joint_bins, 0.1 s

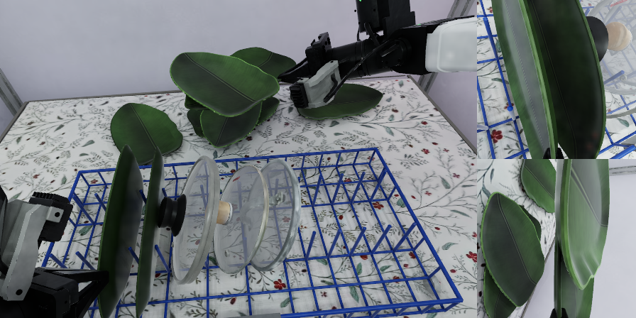R joints 17 127 103 -9 -43 -108, 530 -115 182, 38 83 -41, 26 33 91, 2. L joints -65 60 33 -19 -24 -41, 184 162 134, 63 -41 -66, -34 -91 24, 3. Camera 37 -11 486, 69 -1 -73, -6 -100 -3

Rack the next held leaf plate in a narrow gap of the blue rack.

128 128 128 128 128 128 0 129 129 125 132 128 129 0
